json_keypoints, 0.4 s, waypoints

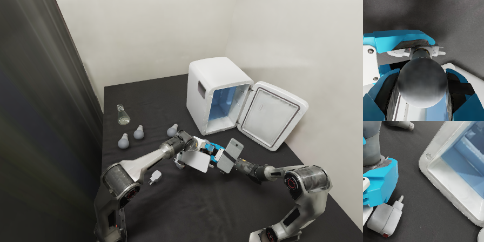R 419 -93 58, 72 58 -37, 69 -55 46, 35. L 395 -74 129, 43 -39 -81, 57 82 -9, 58. Camera -130 76 869, 68 -3 -73, -2 -100 3
{"right": {"points": [333.0, -162.8, 102.6, 400.4, -77.3, 44.9, 438.6, -108.0, 70.6]}, "left": {"points": [343.2, -27.0, 226.8, 417.0, -42.2, 125.6, 372.8, -105.9, 132.8]}}

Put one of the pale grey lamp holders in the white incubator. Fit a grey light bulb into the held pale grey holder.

{"right": {"points": [333.7, -163.8, 102.3, 412.6, -87.0, 53.5, 426.5, -97.9, 62.9]}, "left": {"points": [342.3, -31.8, 229.4, 400.0, -42.4, 119.3, 386.8, -105.9, 139.5]}}
